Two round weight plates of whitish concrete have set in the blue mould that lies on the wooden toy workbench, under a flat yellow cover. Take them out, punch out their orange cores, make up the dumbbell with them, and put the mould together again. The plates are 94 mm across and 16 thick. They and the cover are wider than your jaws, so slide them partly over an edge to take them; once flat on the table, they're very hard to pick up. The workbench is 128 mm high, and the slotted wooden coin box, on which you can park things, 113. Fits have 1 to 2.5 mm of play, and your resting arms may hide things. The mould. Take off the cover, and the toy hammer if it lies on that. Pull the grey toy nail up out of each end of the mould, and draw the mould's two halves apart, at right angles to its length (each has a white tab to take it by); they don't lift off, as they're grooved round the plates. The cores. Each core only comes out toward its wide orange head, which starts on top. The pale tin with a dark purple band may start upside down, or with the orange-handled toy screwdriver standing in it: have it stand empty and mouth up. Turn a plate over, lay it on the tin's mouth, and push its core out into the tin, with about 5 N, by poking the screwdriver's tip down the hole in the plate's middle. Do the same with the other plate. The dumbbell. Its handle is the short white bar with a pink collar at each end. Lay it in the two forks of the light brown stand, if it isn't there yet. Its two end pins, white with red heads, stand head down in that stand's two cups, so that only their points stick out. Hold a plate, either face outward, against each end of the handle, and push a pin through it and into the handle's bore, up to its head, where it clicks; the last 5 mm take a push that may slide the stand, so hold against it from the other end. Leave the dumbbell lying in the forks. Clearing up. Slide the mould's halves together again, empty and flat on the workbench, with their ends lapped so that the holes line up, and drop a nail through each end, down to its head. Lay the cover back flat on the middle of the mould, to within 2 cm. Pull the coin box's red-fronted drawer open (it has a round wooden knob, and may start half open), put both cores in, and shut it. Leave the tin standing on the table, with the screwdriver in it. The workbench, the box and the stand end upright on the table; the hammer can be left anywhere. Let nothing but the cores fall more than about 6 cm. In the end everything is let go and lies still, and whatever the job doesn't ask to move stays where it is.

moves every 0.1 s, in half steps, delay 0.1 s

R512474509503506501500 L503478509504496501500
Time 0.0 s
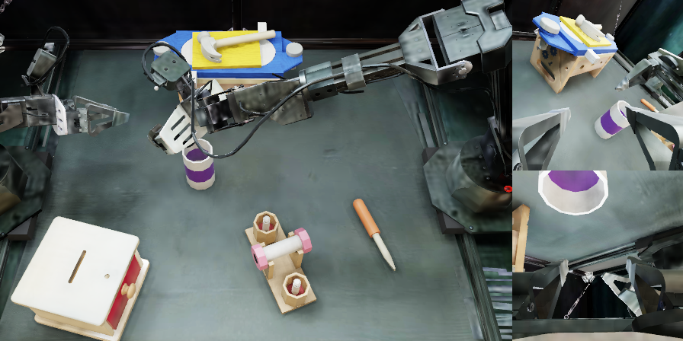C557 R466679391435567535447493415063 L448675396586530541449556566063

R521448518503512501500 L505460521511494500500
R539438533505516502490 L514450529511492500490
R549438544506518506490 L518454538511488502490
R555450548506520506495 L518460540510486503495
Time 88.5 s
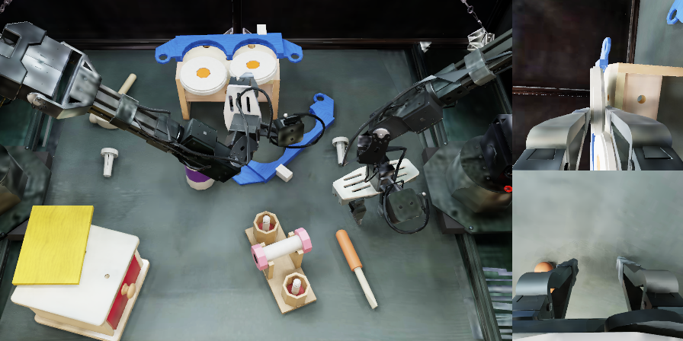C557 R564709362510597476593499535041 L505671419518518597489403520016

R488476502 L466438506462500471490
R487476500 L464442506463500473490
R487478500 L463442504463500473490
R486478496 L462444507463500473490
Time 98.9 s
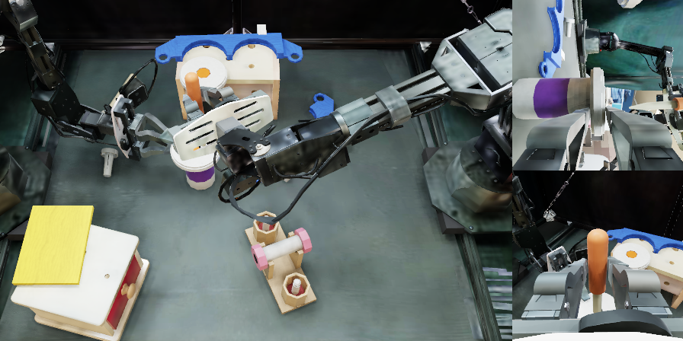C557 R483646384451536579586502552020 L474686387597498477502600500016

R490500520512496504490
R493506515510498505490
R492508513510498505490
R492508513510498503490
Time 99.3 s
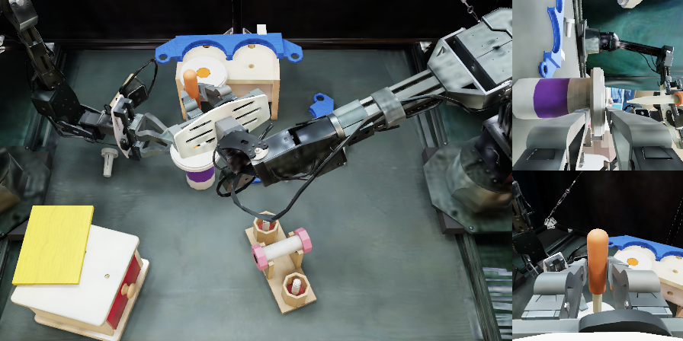C557 R482648386450532580585502553020 L474686387597498477502600500016

R493504515510500503490
R494504513508500504490
R493506511508498504490
R493502511508498504490
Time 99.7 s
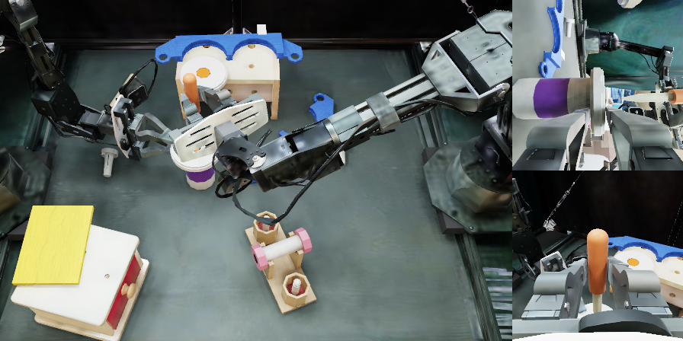C557 R482651387449529581585501553020 L474686387597498477502600500016

R494496508507498502490
R496492506
R496490506
R496490506
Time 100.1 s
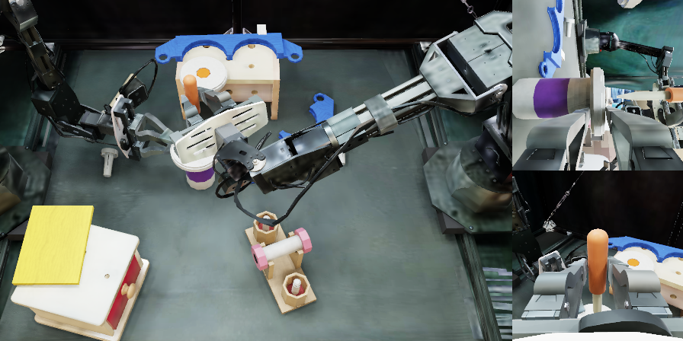C557 R482652387449528581585500553020 L474686387597498477502600500016

R493490505
R495492504
R498494505
R499496503
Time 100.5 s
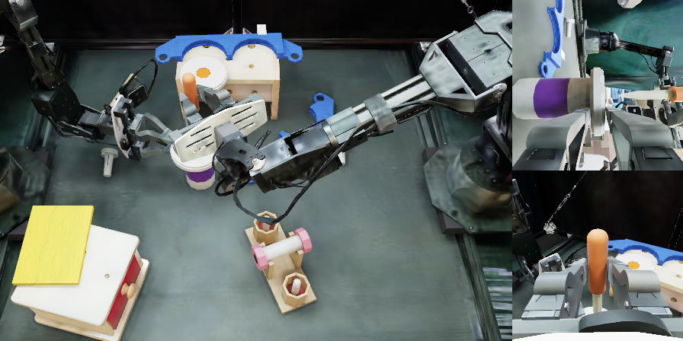C557 R481651388448526582585500553020 L474686387597498477502600500016

R499496498
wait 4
R498506494501500502490
R499514490503500503490
R501514491
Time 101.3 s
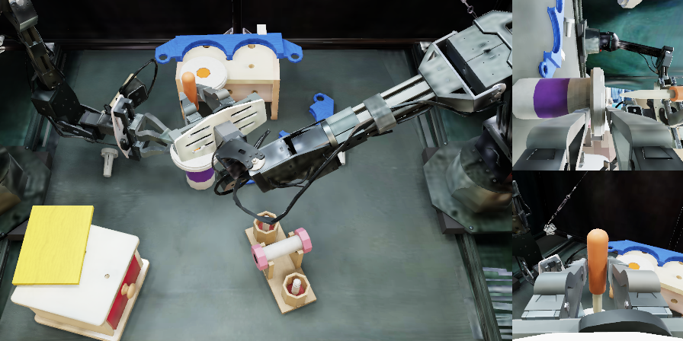C557 R481651388448525582585501553020 L474686387597499477502600500016

R500516489504500499490
R502518489
R502522489504500499490
R502516489
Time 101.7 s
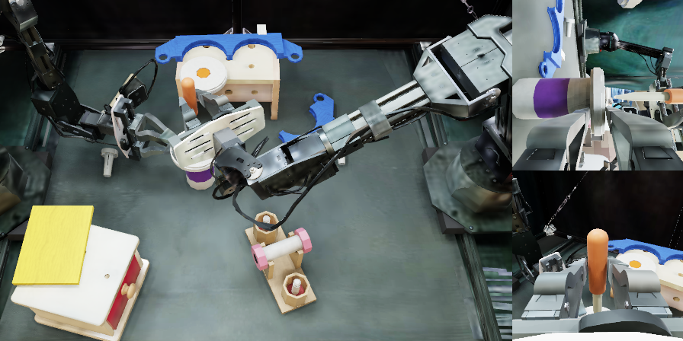C557 R481653387449524582585500553020 L474686387597499477502600500016

R502516493
R501520496
R501516496
R502512495
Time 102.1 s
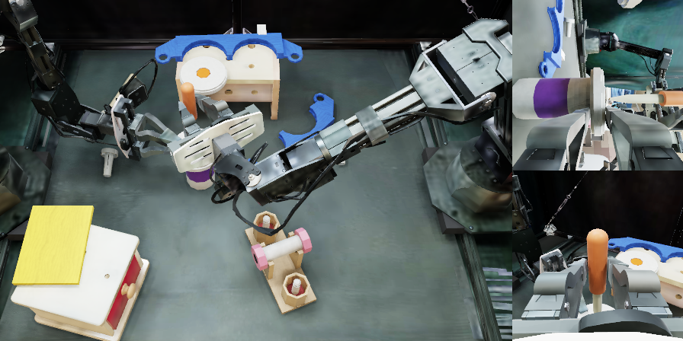C557 R480655387449523583585500553020 L474686387597499477502600500016

R502508495
R502504495
R503506497
R503506497
R503504497
R501504497
